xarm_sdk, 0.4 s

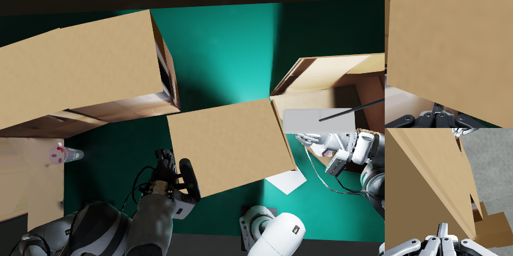R 404 -422 488, 28 93 -24, 43 10 90, 0. L 320 -64 500, 57 2 -82, -80 -23 -56, 1. Camera 320 -211 1257, 10 10 -99, 1 -99 -10
right.set_servo_cartesian([403.9, -421.8, 488.0, 104.7, -21.8, 157.9])
right.set_gripper_position(0)
left.set_servo_cartesian([320.3, -64.0, 500.2, -145.9, -6.3, -78.4])
left.set_gripper_position(5)

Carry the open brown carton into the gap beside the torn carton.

right.set_servo_cartesian([434.7, -402.2, 501.6, 102.4, -28.9, 168.0])
left.set_servo_cartesian([359.5, -112.2, 511.2, -145.4, -9.0, -83.5])
left.set_gripper_position(0)
